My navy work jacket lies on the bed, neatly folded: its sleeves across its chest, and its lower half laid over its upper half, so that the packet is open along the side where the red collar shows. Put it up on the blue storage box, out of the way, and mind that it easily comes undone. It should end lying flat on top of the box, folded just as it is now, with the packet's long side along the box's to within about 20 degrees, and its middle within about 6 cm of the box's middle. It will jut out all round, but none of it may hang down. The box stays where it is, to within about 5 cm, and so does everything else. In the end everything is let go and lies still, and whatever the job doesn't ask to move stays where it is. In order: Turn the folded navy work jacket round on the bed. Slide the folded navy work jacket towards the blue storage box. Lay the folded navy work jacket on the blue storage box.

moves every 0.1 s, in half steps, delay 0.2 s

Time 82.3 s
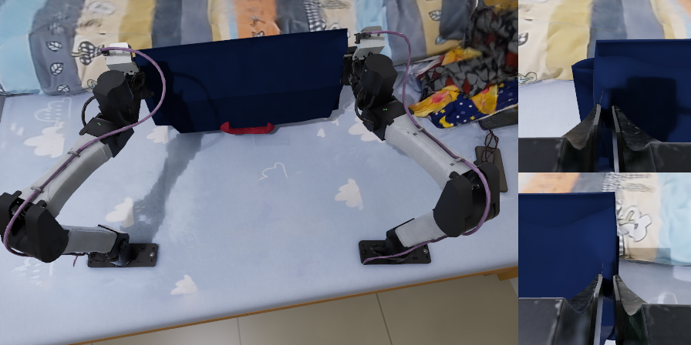C564 R555662420492505600600500508009 L416665412491508599600499509009

R481536563482506497492 L487518579490510504492
R481544568481504499492 L488524582488512504492
R482554570477504499492 L488534582486512503492
R484564571475504498492 L491544581484512502492
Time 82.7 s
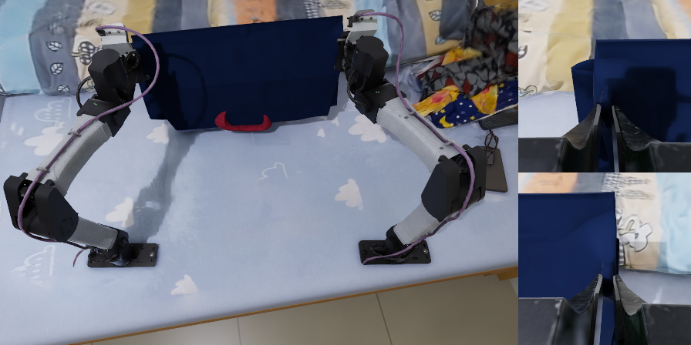C564 R552660429495507600600499505009 L413663423492511599600499508009

R489574571470502499492 L496552580480512503492
R491582570468502500492 L498560579478512502492
R493586571466502499492 L500564580474512500492
R493590571463500500492 L499570577472510500492
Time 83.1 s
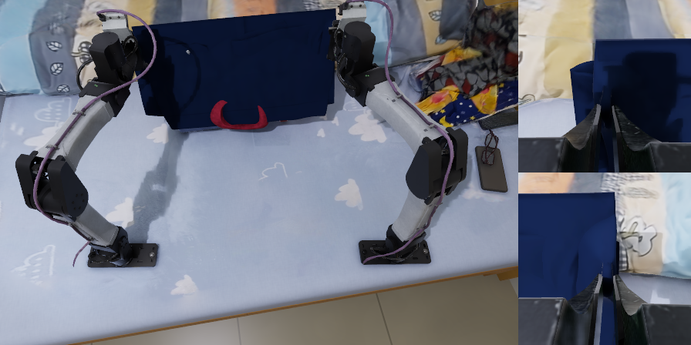C564 R550663440497513599600499503009 L410666435493516598600500507009

R494596569461498501492 L498578575468510500492
R494602567456498502492 L499586571464508498492
R494612562454498503492 L499596566461508499492
R495620556454498503492 L499606562461508499492
